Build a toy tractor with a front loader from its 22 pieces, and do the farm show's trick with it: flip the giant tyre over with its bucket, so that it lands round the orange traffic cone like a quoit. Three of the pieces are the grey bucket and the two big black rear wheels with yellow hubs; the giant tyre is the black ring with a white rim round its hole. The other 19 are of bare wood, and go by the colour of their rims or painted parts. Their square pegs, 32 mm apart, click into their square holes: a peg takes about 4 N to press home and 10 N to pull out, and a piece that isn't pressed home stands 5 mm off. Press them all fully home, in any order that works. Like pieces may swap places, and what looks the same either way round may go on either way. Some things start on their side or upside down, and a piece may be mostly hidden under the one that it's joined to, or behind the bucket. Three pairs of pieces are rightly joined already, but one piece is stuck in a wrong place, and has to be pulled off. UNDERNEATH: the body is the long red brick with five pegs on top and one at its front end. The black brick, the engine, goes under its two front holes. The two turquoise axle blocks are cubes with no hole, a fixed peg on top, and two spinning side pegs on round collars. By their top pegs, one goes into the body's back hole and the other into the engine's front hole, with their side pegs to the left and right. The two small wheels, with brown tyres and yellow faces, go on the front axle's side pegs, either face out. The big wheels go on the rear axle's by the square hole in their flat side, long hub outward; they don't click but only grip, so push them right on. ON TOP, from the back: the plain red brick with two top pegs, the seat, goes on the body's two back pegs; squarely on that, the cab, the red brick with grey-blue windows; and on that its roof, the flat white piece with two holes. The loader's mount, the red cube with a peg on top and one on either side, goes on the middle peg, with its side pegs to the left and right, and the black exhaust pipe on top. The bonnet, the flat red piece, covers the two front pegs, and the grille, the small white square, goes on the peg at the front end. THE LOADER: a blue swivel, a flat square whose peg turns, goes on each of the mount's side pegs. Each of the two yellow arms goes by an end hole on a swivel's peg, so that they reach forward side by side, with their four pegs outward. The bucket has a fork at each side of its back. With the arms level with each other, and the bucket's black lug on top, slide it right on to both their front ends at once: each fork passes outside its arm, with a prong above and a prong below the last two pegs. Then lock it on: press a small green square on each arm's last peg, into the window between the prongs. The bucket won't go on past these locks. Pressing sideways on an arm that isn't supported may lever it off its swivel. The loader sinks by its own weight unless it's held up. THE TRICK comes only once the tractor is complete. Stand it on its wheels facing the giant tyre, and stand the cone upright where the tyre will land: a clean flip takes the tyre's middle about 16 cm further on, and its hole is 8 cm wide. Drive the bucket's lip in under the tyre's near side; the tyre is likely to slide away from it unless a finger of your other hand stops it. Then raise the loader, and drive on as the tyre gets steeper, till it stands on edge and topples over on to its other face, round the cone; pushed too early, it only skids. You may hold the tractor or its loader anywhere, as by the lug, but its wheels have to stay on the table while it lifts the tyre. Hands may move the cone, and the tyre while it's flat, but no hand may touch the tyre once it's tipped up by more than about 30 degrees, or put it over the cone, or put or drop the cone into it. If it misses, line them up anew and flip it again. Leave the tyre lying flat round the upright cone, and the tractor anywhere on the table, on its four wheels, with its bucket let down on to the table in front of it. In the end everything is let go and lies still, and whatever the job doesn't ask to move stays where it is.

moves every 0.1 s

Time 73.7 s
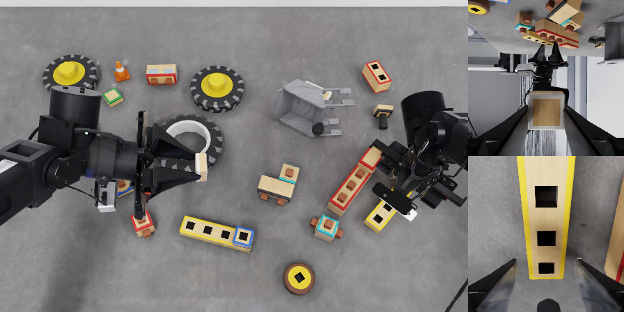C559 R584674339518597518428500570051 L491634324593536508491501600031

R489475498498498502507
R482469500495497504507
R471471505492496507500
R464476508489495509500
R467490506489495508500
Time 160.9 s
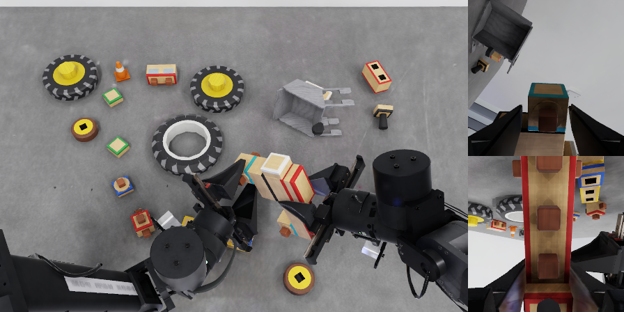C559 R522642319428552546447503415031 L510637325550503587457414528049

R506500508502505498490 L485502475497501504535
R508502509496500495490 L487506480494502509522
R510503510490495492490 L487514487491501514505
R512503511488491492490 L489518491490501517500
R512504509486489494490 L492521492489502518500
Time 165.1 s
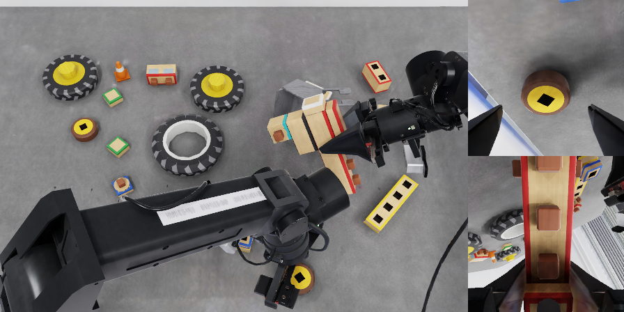C559 R537640340415553498476459412031 L529669295523597488541501591077

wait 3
L501507499
L502513498
L502512498
L504510498
L504508499
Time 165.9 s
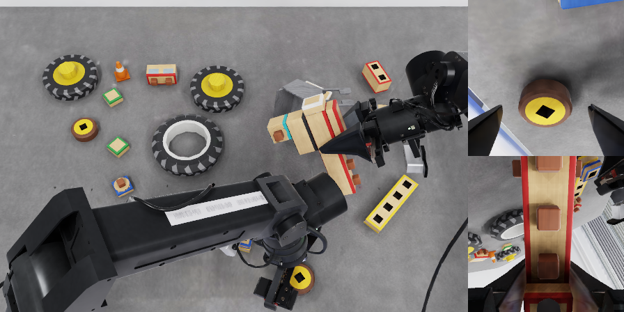C559 R537640340415553498476459412031 L529674295523597488541502591077

L503509499
L503508498
L504508498
L503508498
L502507499
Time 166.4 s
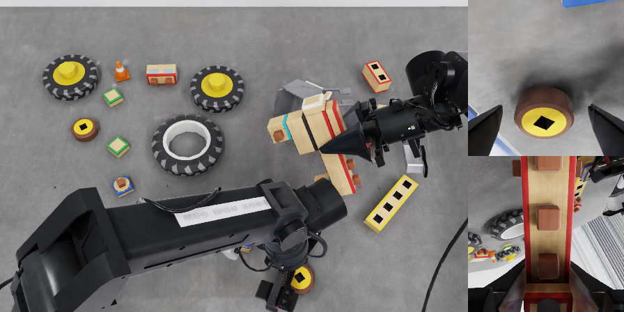C559 R537640340415553498476459412031 L530677295523597488541502591077

L502503499501499500460
L502501499501500500460
L501501499501500499460
L501501499500500499460
L501501499500500499460
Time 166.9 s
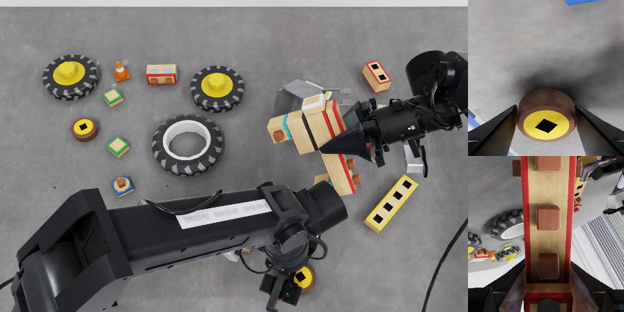C559 R537640340415553498476459412031 L530678295523597489541501591051

L501500499500500500460
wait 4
L500493500
L500485500
L497473503506503497490
L495464505512505495490
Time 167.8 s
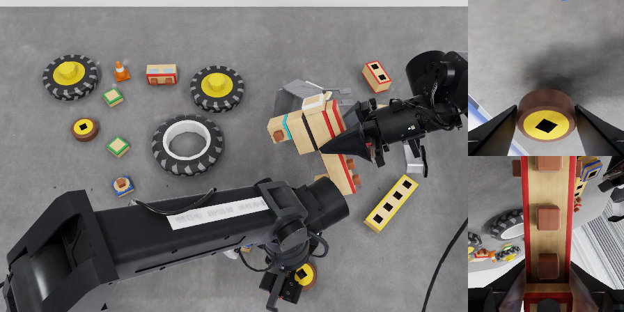C559 R537640340415553498476459412031 L530672295525597493542496591051

L494461511517507493490
L493464514518507493490
L491466517519507494490
L491465520520506494490
L491466522521505495490
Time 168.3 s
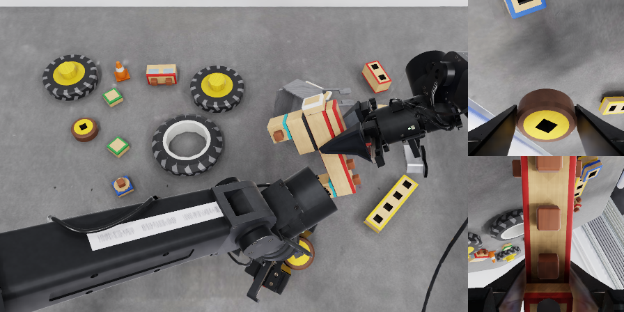C559 R537640340415553498476459412031 L526656301535592516549467581051

L491467523521505495490
L490468525521505496490
L490468526522504496490
L491469527522503496490
L491469527522502497490
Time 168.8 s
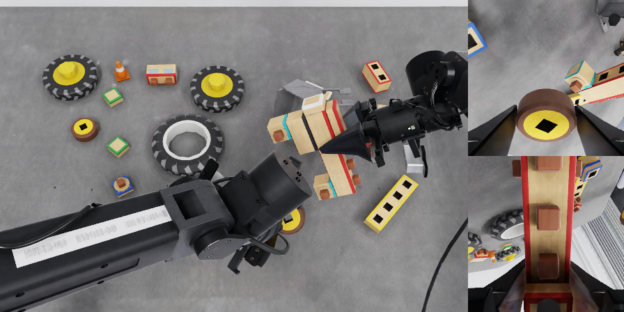C559 R537640340415553498476459412031 L522645310542582539551443565051

L491470529523501498490
L491470530523501498490
L492473532523500498490
L494476531521499498490
L497481523516499499490
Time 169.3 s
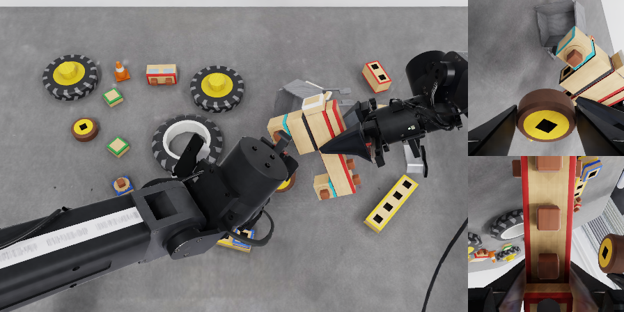C559 R537640340415553498476459412031 L519635325544563564549424542051

L499486520513499499490
L499489519511499499490
L499492518510499500490
L500493515509499500490
L500493511507499500490
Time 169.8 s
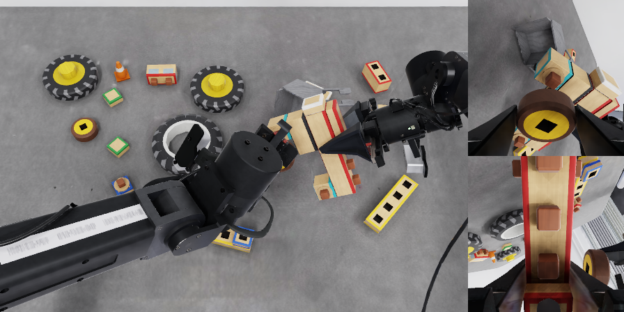C559 R537640340415553498476459412031 L519634332543554572549419532051

L500494510505499499490
L500496510504499499490
L501498510503500500490
L501498509
L501496508
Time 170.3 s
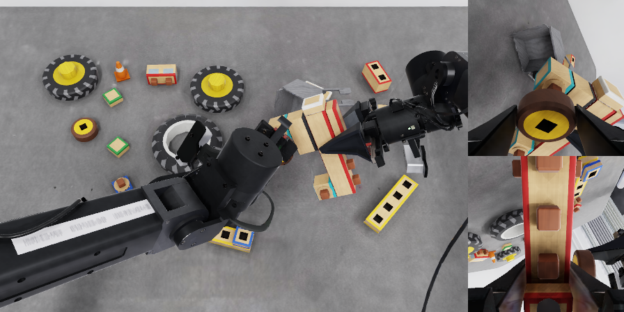C559 R537640340415553498476459412031 L519635335542553574549419531051

L502493505503500498490
L502492503503501498490
L502493502
L501495502
L501495501
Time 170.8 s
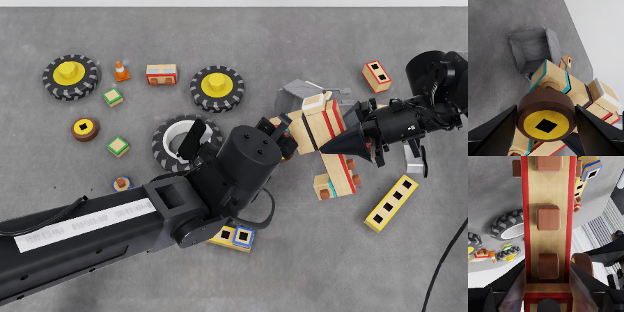C559 R537640340415553498476459412031 L519635336542552574548418530051

L501495501
L500496501
L500497501
L500497500
L500498500
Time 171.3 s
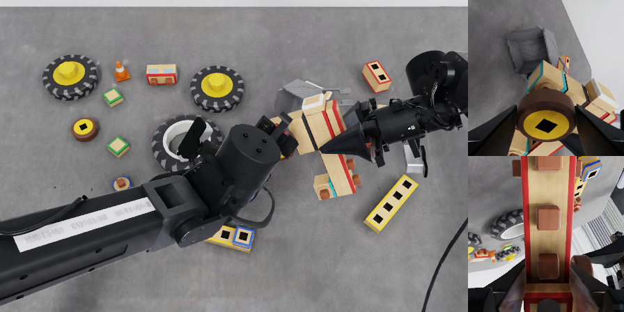C559 R537640340415553498476459412031 L519634336543551575548417529051

hold
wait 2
L498500501500500501490
L496500502500501502490
L497501503
L499503503
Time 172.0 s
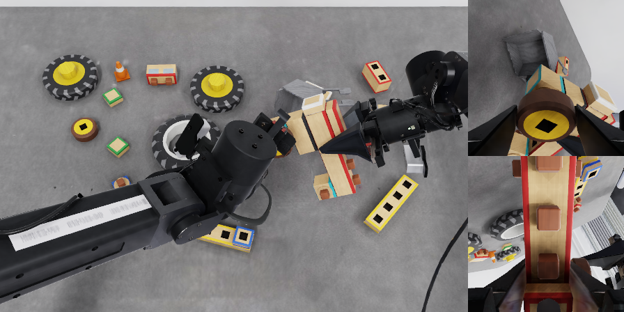C559 R537640340415553498476459412031 L519633337543551575549417528051

L501503502
L501502501
hold
hold
hold
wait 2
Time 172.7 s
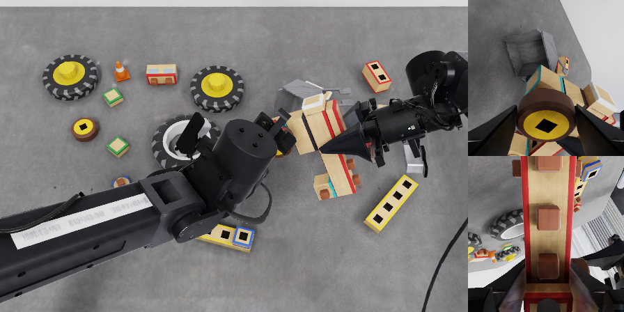C559 R537640340415553498476459412031 L519634337543551574549418528051

L500502500
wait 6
L500501501
L501502503
L501502504
L501501504
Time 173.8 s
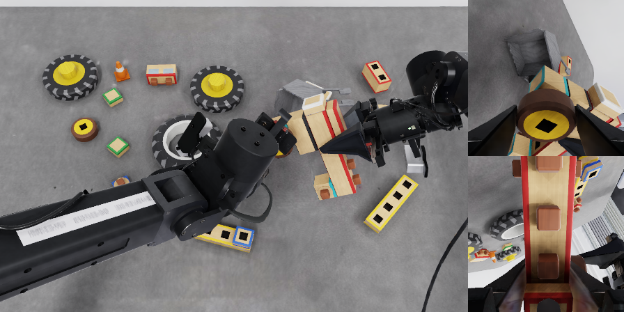C559 R538640340415553498476459412031 L519635338543552574550418528051

L501499503
L500499502
hold
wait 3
R498498498499499502490 L498503506500499500490
R495496495499499503490 L497505511500498500490
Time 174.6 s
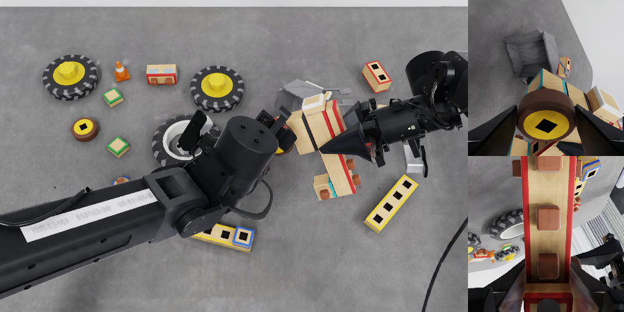C559 R537640340415552498477458412031 L519635339543551574550418528051

R494495493498498503490 L495507513500497501490
R492492490498498504490 L493506515500496501490
R492491489498497504490 L492505513500496501490
R491491489498497505490 L492504511501495501490
R491490489498497505490 L491503510501495501490
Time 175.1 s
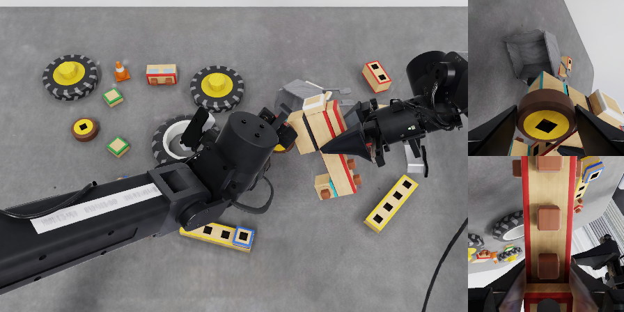C559 R538641340415553498476459412031 L520636341544552573549418528051

R492492491498498504490 L492501507501496501490
R493494493498498504490 L494500505501496501490
R495495495499499503490 L495499503501497500490
R495495495499499503490 L495499502
R497497497500499502490 L497499500500498500490
R498498499500500501490 L498497498500499500490
R499498499 L499498498
R499498499 L499498499
L499499499
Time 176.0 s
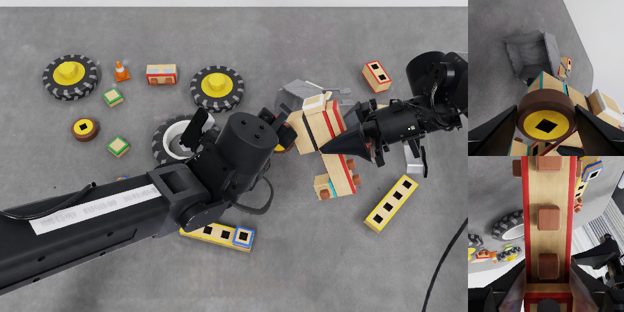C559 R538641340415553498476458412031 L520636341544552574549418528051

L499499499
L499499499
L499499499
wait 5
L500500500500500500521
L500500500500500500521
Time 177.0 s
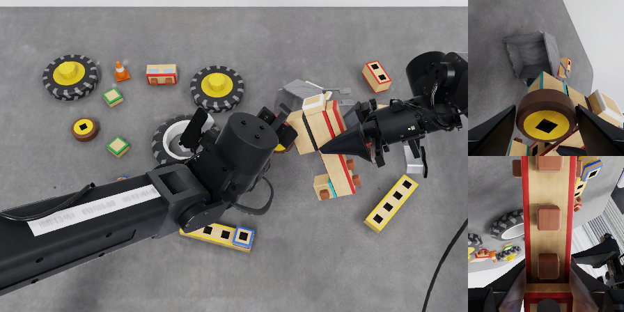C559 R537640340415552498476458412031 L520636341544552574549418529054

L500500500500500500517
hold
hold
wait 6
L497497495
L494494489
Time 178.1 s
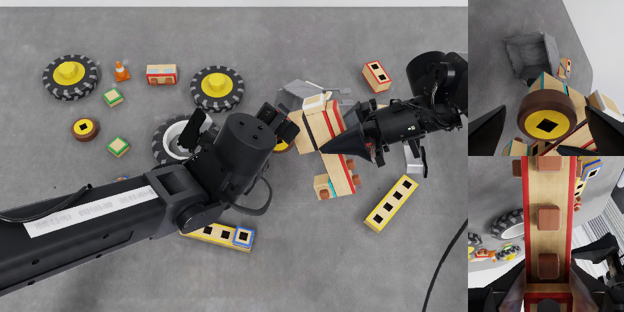C559 R537640340415552498476458412031 L519635340543551574549417529071

L488489484500501502489
L483486483500502505489
L481489491502506511494
L480495499503510516500
L480501507503513518500
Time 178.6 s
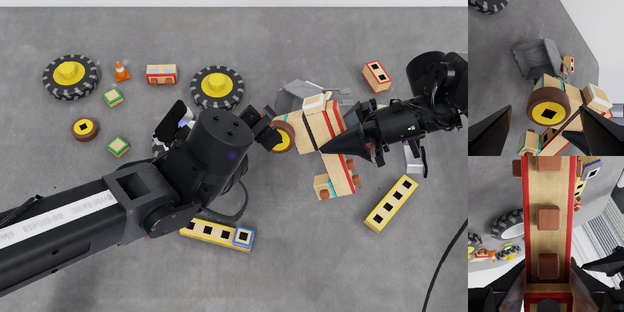C559 R537640340415552498476458412031 L511629336543555572561424522061

L482501510503514518500
L484502514504515517500
L484504515504516517500
L484507518504517517500
L485509519503517517500
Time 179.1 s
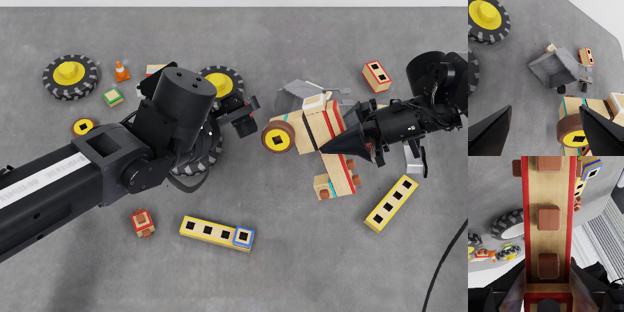C559 R537640340415552498476458412031 L503629343544561566579439503061

L486510521503518516500
L486511522504518515500
R503494492 L486513523504519514500
R505487485 L487513524504519513500
R503478478500502499490 L489512523504518512500
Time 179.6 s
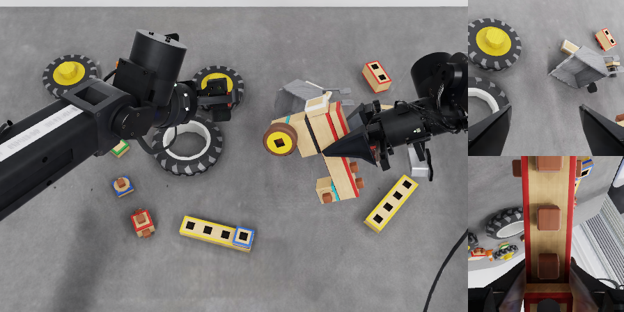C559 R538637336415552499476459412031 L494635357546568557589461476061

R501474476500504498490 L491512521504517510500
R500476480499504497490 L494510516504514508500
R495476484498506497490 L493512519504515508500
R490475486498508497490 L492513523504517508500
R491480491499506498490 L493512517503513506500
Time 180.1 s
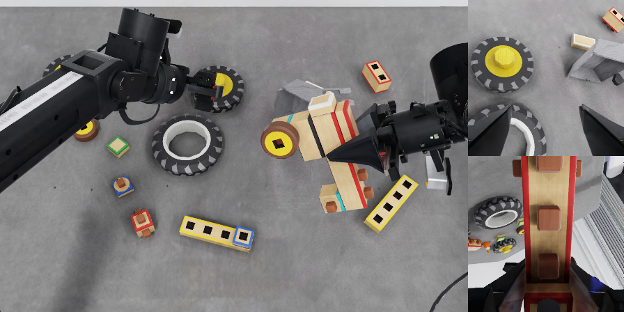C559 R536625327416555504469459414031 L490639367549571552586474456061

R488484499500507499490 L493514518504514506500
R484485504500508500490 L493516525505518507500
R488487504501506500490 L496513517503513504500
R486491510500507501490 L494516516503513504500
R481494516500509501490 L496516523506517505500
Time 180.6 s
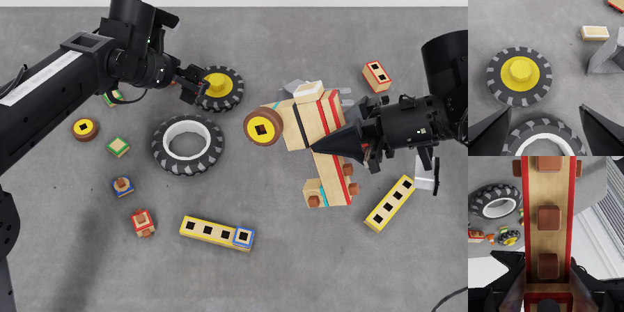C559 R528618327417555512461458418031 L486645378553572546576486436061

R485494514502507502490 L500515517504514503500
R485498520502506502490 L497520517504513504500
R482504527501505502490 L500519521505516503500
R484505524502504502490 L500518517504514502500
R493500515503503501490 L501520512503511502500
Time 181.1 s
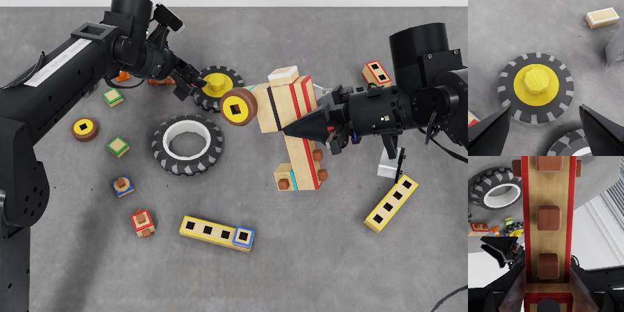C559 R521619335416552517457457421031 L484653388557572541562496422061

R499497508503502500490 L506517512504510501500
R500499506 L507517511503510500500
R500499505 L505515509502508500500
R500498505 L503512506501507500500
R500498505 L505510504501505499500
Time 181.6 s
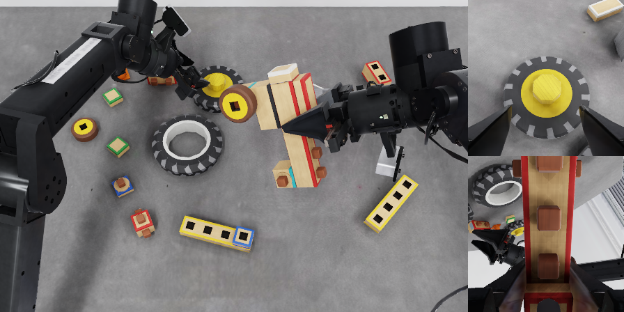C559 R521619335416552518456458421031 L486659393560571538553502415061

R500499504 L506511502499503499500
R500500503 L506510502
L507510501
L507510501499502499500
L506509501
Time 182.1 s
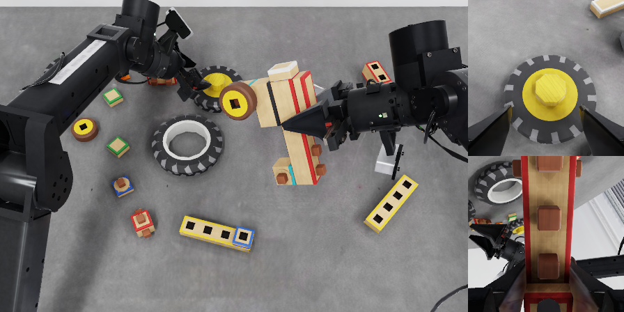C559 R521619336417552519456459420031 L487662395560571538552502415061

L504506501
L503504500
L503504499
L503504499
L503504499
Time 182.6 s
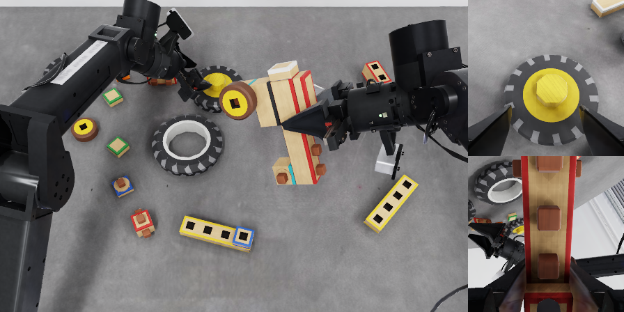C559 R521619336417552519456459420031 L487662396560571538552502414061

L503503499
L502501499
hold
hold
hold
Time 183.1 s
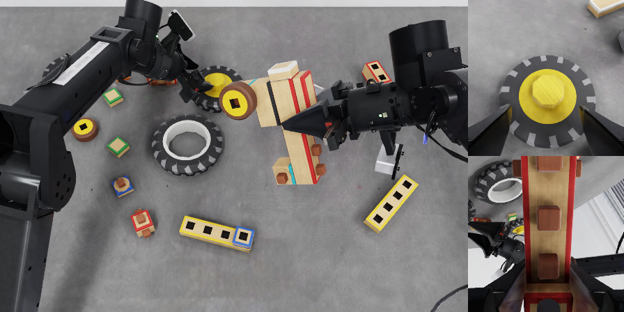C559 R521619336417552519456459420031 L488663395561570537551501414061

hold
hold
hold
hold
hold
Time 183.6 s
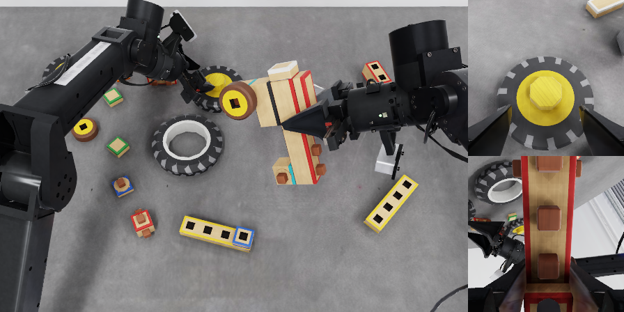C559 R521619336417552519456459420031 L489663395561570536550501414061

hold
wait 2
L505505502
L510508503
L509509503500500500500
L507507503
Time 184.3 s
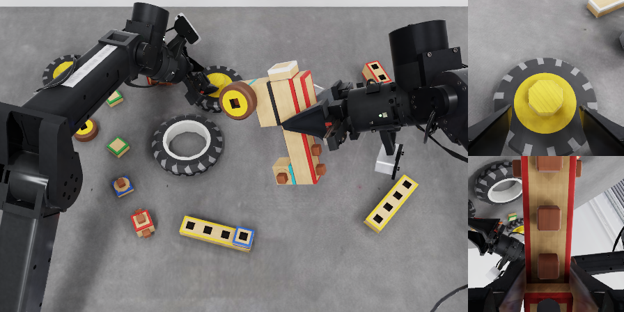C559 R521619336417552519456459420031 L490665396562570536550501413061

L505505504
L504506504
L503507504
L502507505
L503506504
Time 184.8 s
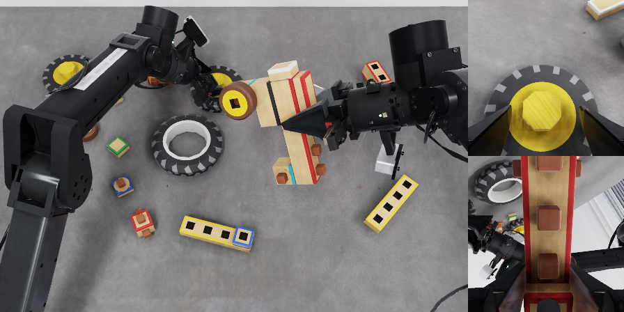C559 R521619336417552519456459420031 L494668397562569536549501413061

L501505503
L499503502500499501460
L499502501500499501460
L499501501500499501460
L499501501500499501467
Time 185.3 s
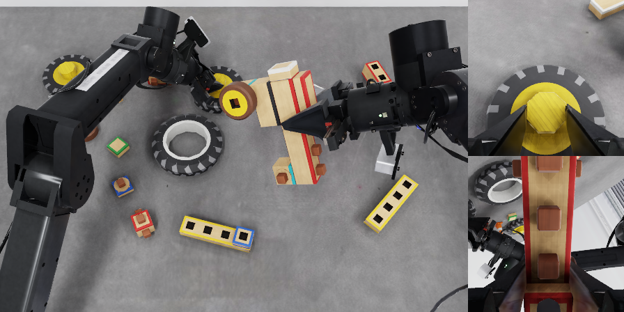C559 R521619336417552519456459420031 L495669398562569536549501413034

L498501501500499501467
L498501500500499501467
hold
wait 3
L499492499
L499483498
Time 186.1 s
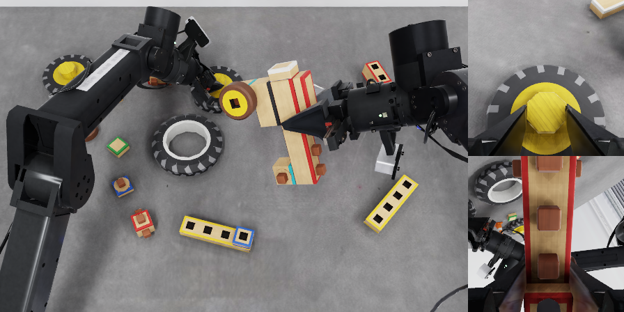C559 R521619336417552519456459420031 L495669398561570537550502413034

L495470489
L491456481
L488446474502502497490
L486447469502502497490
L487453463501502497490
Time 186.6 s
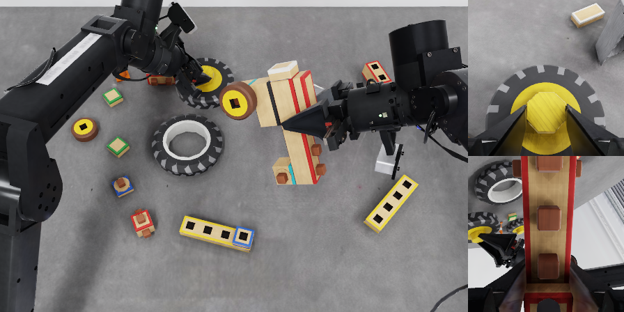C559 R521619336417552519456459420031 L488650386559572537551502414034

L488455460501502497490
L489455458501503497490
L489456457501503497490
L490458455503503497490
L491460454505504497490
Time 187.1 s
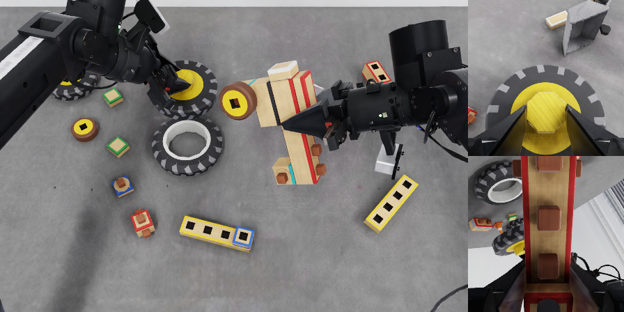C559 R521619336417552519456459420031 L481632366560571538550504414034

L492461453507505497490
L492462452508506497490
L495467457509507497490
L497472462509507497490
L498475465509506497490
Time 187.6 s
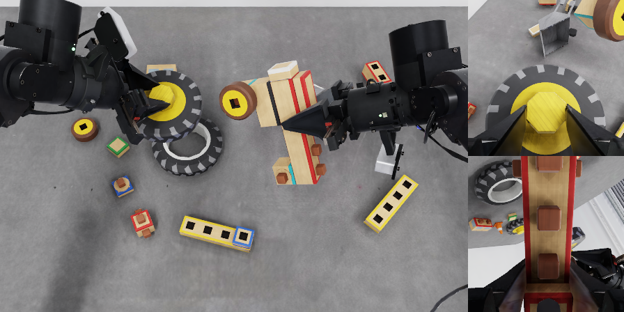C559 R521619336417552519456459420031 L476619346562566542545514412034

L499475465509506497490
L501474465510507496490
L501475464510507496490
L502476463511508496490
L503477462513508496490
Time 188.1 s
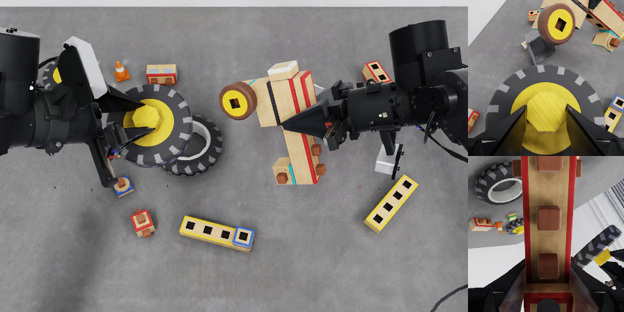C559 R521619336417552519456459420031 L474610330567558546539525412034

L503478462513508496490
L504483477509506496490
L505484476510506496490
L505484468512507495490
L504479464515507495490
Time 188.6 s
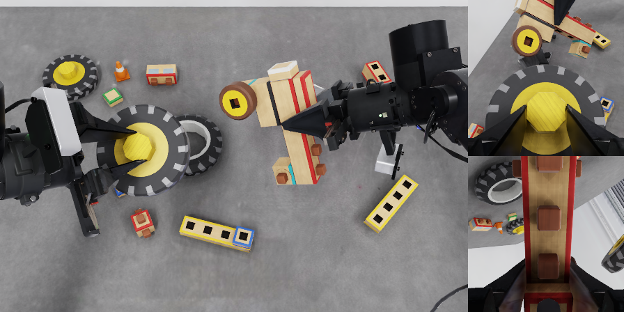C559 R521619336417552519456459420031 L474606317571550549535536413034

L508480464516508494490
L509484463517508494490
L507487471514506494490
L509488473516506493490
L513490469518506492490
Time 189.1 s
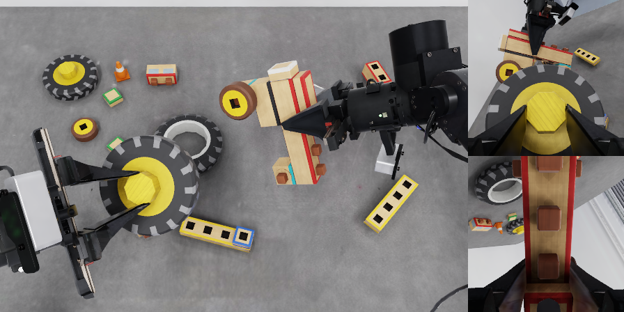C559 R521619336417552519456459420031 L479603300580532550528554421034

L518493469519507490490
L520494475520506488490
L521499484518505488490
L521498490517504487490
L520498496514503488490
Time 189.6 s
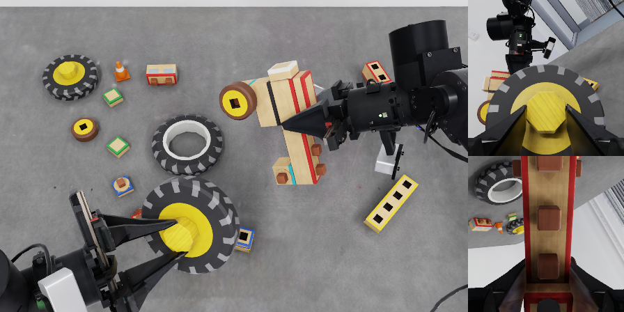C559 R521619336417552519456459420031 L490609290588510546527569432034

L519498500513503489490
L518498504511502490490
L517499505510502491490
L517499507509502491490
L517499509508502492490
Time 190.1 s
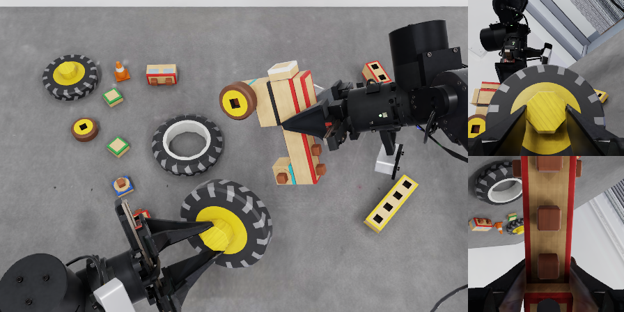C559 R521619336417552519456459420031 L499617294590500544531573439034

L518500512507502493490
L519501514506502493490
L520503516505502494490
L518502517504502494490
L512495512504502495490
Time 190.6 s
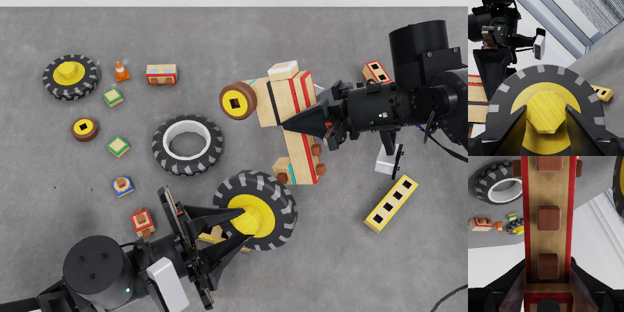C559 R521619336417552519456459420031 L508626302590497544531574440034

L510491510504502495490
L511494510504502495490
L510498510503502496490
L508494507503502496490
L505491504503502496490
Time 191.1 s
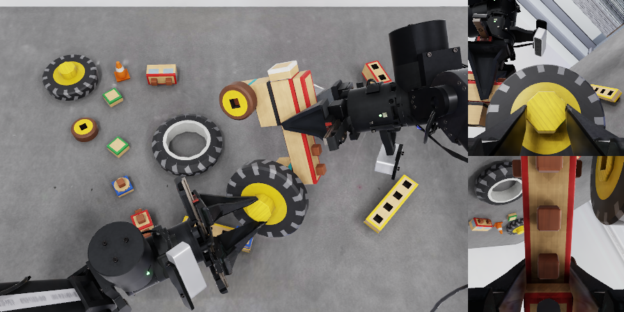C559 R521619336417552519456459420031 L513629308590495544533574441034

L504492504503502497490
L504493504502502497490
L504493504502502497490
L504493504502502497490
L504493504502501497490
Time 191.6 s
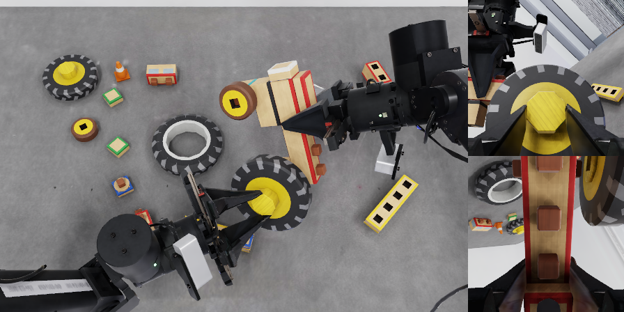C559 R521619336417552519456459420031 L514630310590495543533574442034

L504493503502501497490
L502491501502501497490
L501490499502501497490
L501490499502502497490
L500491499502502497490
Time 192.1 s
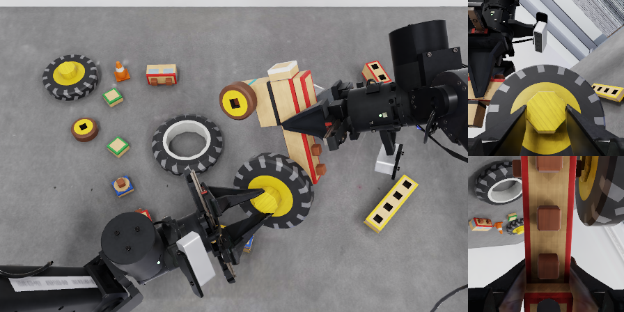C559 R521619336417552519456459420031 L515630311590494543533574442034

L500491499502501497490
L501494499
L501496499
L500497499
hold
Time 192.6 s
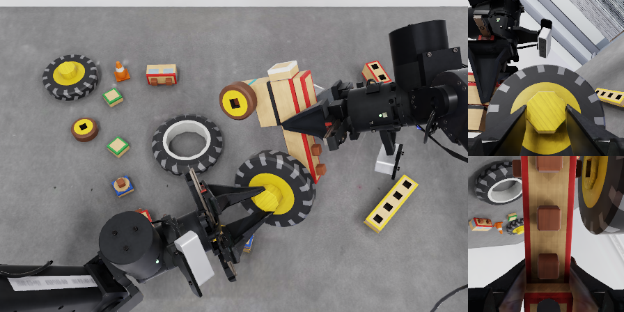C559 R521619336417552519456459420031 L515628311590491543534574443034

hold
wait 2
L502502502501501502490
L503503504501501503490
L503504505501501503490
L502506504500501503490
